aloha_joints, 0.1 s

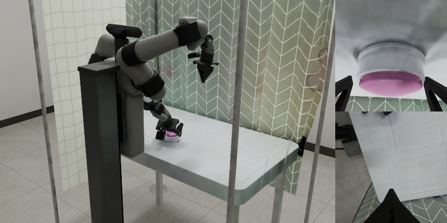R joints -125 71 -98 -119 42 46 -71, 299 -191 374, -1 14 -99, 97 -24 -4, 0. L joints -55 35 -102 -113 -78 23 -68, 350 28 36, 52 8 -85, -18 98 -2, 89. Camera -1063 -1126 824, 72 60 -34, 64 -77 0
[-0.956, 0.604, -1.777, -1.975, -1.353, 0.400, -1.182, 0.99, -2.178, 1.232, -1.717, -2.076, 0.735, 0.809, -1.243, 0.00]

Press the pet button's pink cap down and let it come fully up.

[-1.024, 0.646, -1.774, -2.057, -1.329, 0.387, -1.220, 1.00, -2.178, 1.232, -1.717, -2.076, 0.735, 0.809, -1.243, 0.00]
